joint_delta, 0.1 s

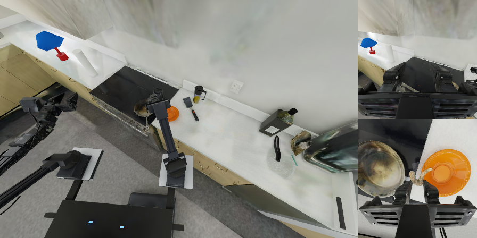R joints 25 44 -8 -12 40 41, 494 -96 88, 24 -3 -97, -17 -99 -2, 31. L joints 2 -54 67 2 -15 -1, 303 313 453, 100 5 -2, 5 -100 1, 66. Camera -101 -314 938, 51 3 -86, 7 -100 0

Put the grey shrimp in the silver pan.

R562556403494514447498
